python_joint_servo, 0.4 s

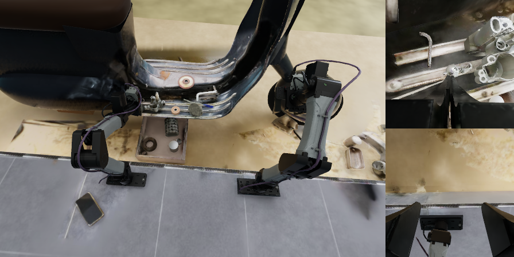R joints -12 85 109 -88 -5 -10, 267 -388 231, 45 -1 -89, -1 -100 1, 87. L joints 4 81 41 7 21 3, 385 309 29, 81 -30 -51, -25 -95 16, 0. Camera -197 -7 866, 49 2 -87, 6 -100 1
right.servo_j([-0.209, 1.479, 1.903, -1.534, -0.085, -0.179])
right.gripper.move(0.087)
left.servo_j([0.073, 1.418, 0.713, 0.129, 0.362, 0.044])
left.gripper.move(0.000)

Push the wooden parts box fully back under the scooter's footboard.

left.servo_j([0.074, 1.457, 0.766, 0.133, 0.359, 0.046])
